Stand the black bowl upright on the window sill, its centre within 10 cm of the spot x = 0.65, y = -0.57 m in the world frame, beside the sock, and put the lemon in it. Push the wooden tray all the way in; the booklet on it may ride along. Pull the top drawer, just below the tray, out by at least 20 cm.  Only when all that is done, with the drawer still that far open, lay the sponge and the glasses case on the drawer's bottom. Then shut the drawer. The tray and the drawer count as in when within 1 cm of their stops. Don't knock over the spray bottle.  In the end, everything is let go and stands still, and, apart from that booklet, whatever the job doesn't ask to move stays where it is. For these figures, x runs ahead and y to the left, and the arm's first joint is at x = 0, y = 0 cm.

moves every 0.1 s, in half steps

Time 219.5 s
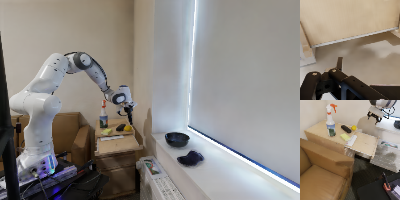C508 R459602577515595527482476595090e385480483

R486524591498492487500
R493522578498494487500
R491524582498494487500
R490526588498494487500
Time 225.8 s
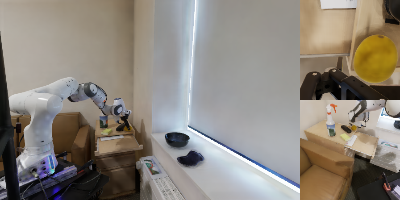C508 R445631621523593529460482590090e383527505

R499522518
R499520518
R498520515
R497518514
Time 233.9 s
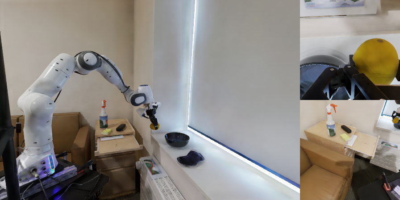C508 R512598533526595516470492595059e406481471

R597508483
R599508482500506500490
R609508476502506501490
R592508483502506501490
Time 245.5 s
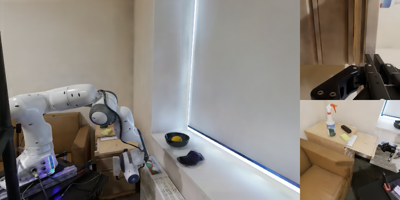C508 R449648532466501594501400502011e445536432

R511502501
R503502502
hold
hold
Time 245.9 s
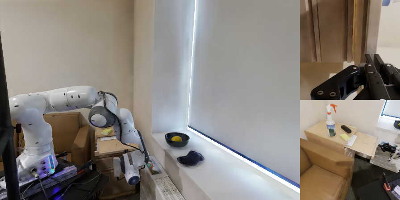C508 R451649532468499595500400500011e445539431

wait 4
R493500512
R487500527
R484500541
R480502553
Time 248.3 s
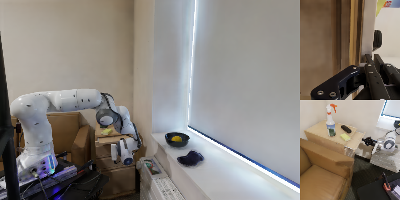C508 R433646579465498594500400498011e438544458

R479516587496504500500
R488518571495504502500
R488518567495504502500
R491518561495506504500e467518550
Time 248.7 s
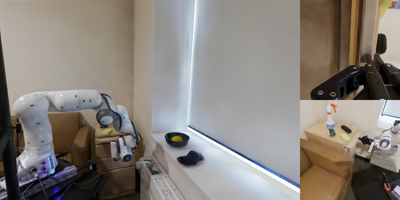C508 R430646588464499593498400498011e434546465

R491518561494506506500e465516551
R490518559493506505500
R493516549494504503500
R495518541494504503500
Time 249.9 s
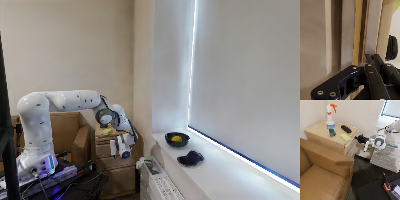C508 R426647601466500594498400499011e427549475

R500508516497502505500e478500527
R500510516497504505500e477500529
R499510518495502504500
R496508519495502504500
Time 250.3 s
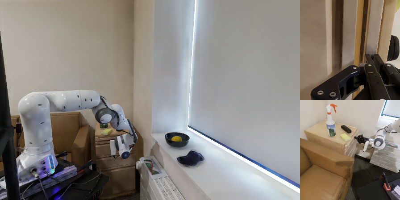C508 R426647602467499594498400498011e425549477

R498504515495502504500
R501504510495502504500
R503506506495502504500
R503506506495502504500
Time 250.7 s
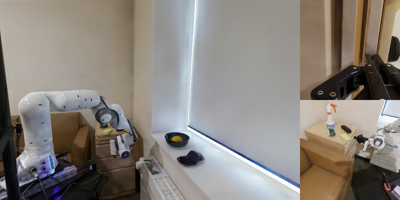C508 R426647603467499594498400498011e424549478

R503506506495502504500
R502506505
R501502503
hold
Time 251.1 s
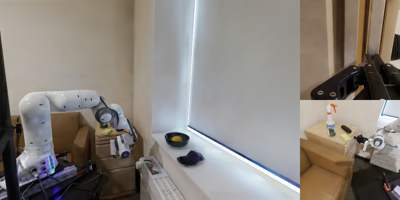C508 R426648604467500595500400500011e424549479

hold
hold
hold
hold
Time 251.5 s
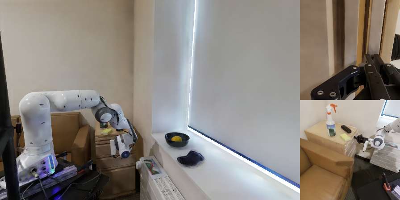C508 R426648604467500594500400500011e423549479

R503508490500500500520
R506518481500500500520
R507522474500500500517
R508530477502500501508
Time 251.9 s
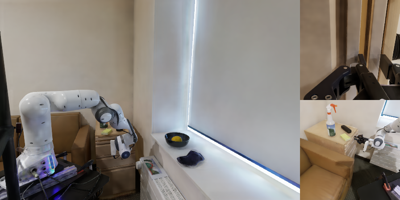C508 R427649603467501594499400501031e423549479

R505532482
R502534488e485530506
R500536491e482534508
R500536496
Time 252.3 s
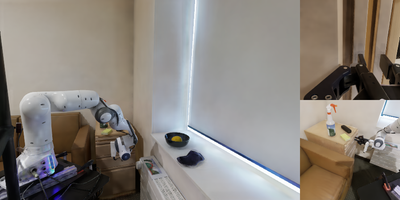C508 R427652601467501594500400501031e422551480

R499536497
R502534497
R506528494
R508524490
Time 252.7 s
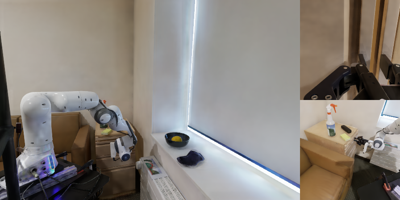C508 R426654602466501594499400501031e420553481

R508520490
R508518490
R508518490
R505516491
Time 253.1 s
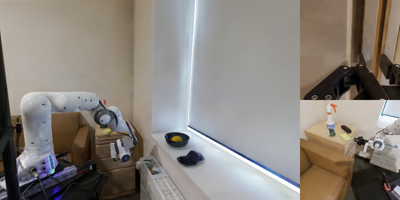C508 R427655602467501594500400501031e420555481

R504512493
R503506495
R504500497
R503496499
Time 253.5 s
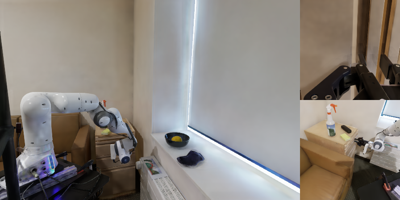C508 R427657601467500595500400500031e420557480

R503494499
R500494500
R497496498
R496496500
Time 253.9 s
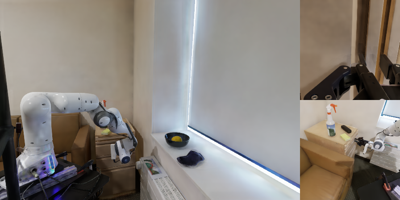C508 R427657601467500595500400500031e420557480

R496496500
R497496498
hold
hold
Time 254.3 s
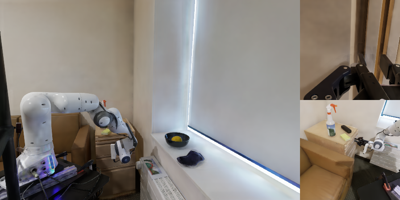C508 R427657601467499594500400499031e420557480

hold
R496500503
R495500509
R494500515
R492502518
R493504521
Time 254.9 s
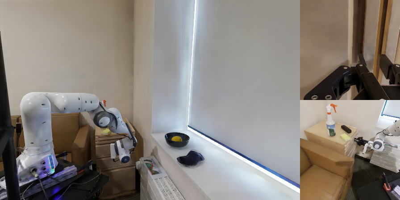C508 R426655602467498594501400498031e420557480

R494508524e476504523
R494510527e470506525
R495510529
R497508526
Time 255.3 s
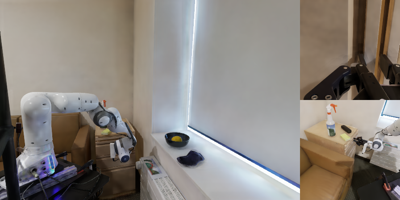C508 R425656604467499594501400499031e418557482

R500506521
R505506516
R505504516
R505504516
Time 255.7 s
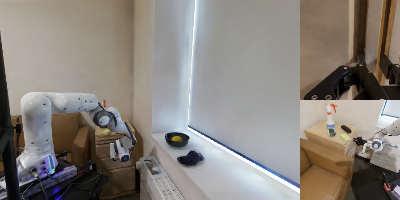C508 R425656604466499594501400500031e418557482

R505504516
R503504515
R500502512
R500500509
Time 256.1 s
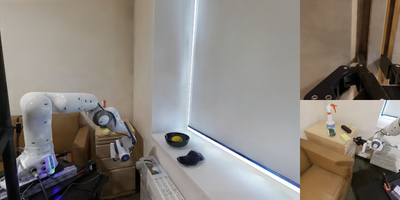C508 R425657606467501594500400501031e416558484

R500498504502500501493
R502498501502500501493
R503498499500500500495
hold
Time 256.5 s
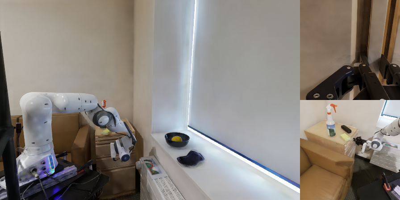C508 R425657607467500594500400500024e415558484

hold
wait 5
R499498497500500500475
R499498497500500500475
R499500497500500500478
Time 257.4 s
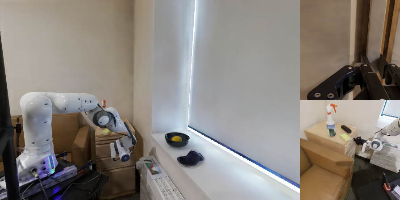C508 R425656606467500594500400500021e416558483

R498502499500500500479
R498502499500500500479
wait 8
R506502476
R515502453
R524502429
R532502406
R537502388
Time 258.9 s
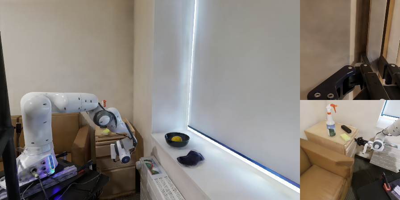C508 R427656601467498594501400498021e419557481

R540502378e549440470
R541502377e543440472
R541502377495500497490
R540502378493500496490
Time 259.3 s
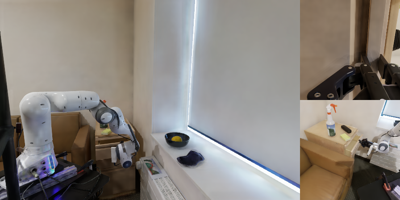C508 R432656588467497594502400497021e424553477

R540502378493500496490
R540502378493500496490
R541502377493500496490
R541502377493500496490
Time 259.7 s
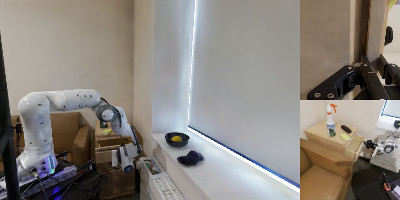C508 R437656573467497594502400497021e429548472

R541502377493500496490
R541502377493500496490
R538502382493500496490
R530502409493500496490
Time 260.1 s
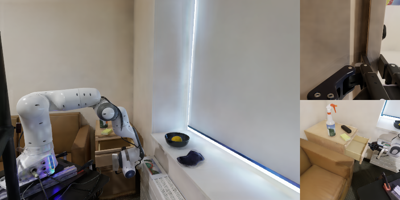C508 R442656559467497594502400497021e433546466

R527502419493500496490
R523502426493500496490
R523502430495498497490
R521502434495498497490
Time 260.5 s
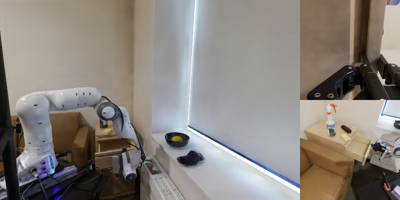C508 R444656552468497595502400498021e435545463

R519502437495498497490
R519502442495500497490
R516502447495500497490
R515502453495500497490
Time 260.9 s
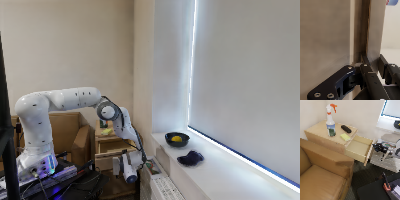C508 R446656548468497595502400498021e436545462

R514502455495500497490
R514502455495498497490
R513502457495498497490
R513502457495498497490
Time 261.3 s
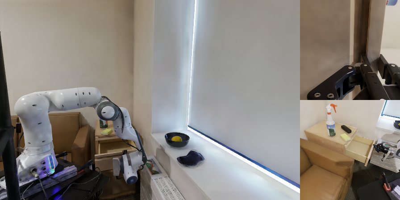C508 R447656546468497595502400497021e437545461

R512502461495500497490
R512502463495500497490
R510502466493500496515
R509502468493500496515
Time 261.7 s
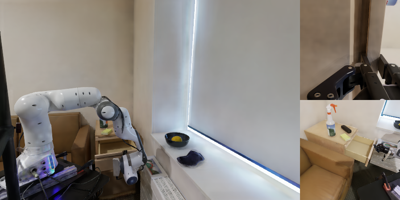C508 R447656544468497595502400498024e437544460

R509502468495498497515
R508500473495498497508
R508492486
R505486496
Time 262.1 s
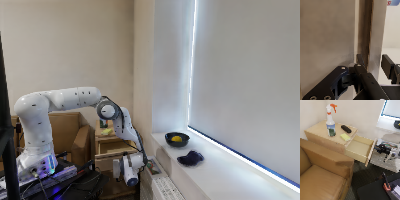C508 R448658540468500595501400501036e437544460

R499488502
R496492503
R495498502
R495502502
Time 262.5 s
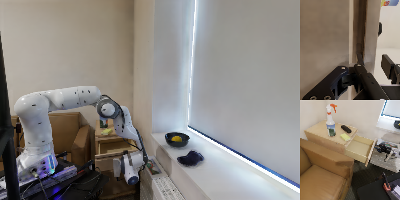C508 R448656540467500594501400500036e437542460

R496504503
R498504503
R499504502
R501504503
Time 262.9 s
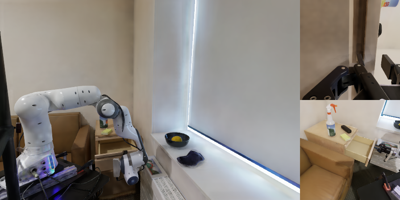C508 R448656541467500594501400500036e437542460

R502504501
R502504501
R503504499
R502504501
R502504501
R502504501
R502502501
R503502502
R502502501
R502504501
hold
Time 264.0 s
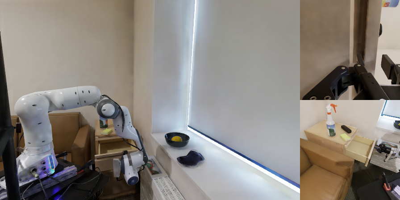C508 R448656541467500594500400500036e437542460

hold
hold
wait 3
R505484487489502496500
R509470475479502493500
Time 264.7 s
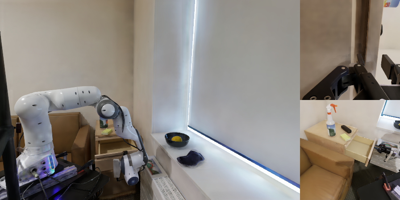C508 R448657540466501594500400501036e437541461

R504438484464502487500
R496406500452502483500
R477384521445498479500
R457374531442496477500
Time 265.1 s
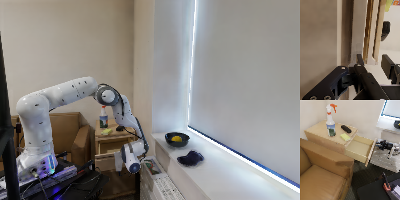C508 R451648542467520592491402518036e433523465

R437386538443492475540
R426400539447488473540
R421424536455484470540
R423442535460480469540
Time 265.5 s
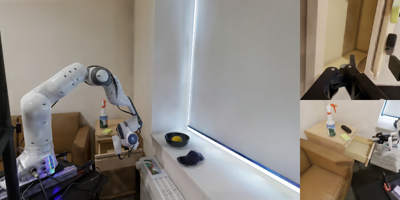C508 R442635553465545582473411538062e419499474

R443464516471486477532
R447474516471484477523
R448480519472480475515
R459484512475482479506
